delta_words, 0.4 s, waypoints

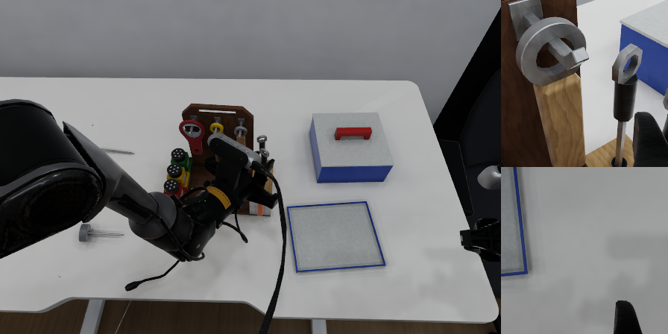R 347 476 189, 1 94 33, 100 0 -3, 36. L 21 517 361, 54 31 78, 82 1 -57, 25. Camera 634, 0 83 56, 100 0 0

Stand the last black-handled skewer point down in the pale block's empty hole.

R right 0 tipaway 0 open 1 L left 2 down 1 away 1 tipaway 0 open 2
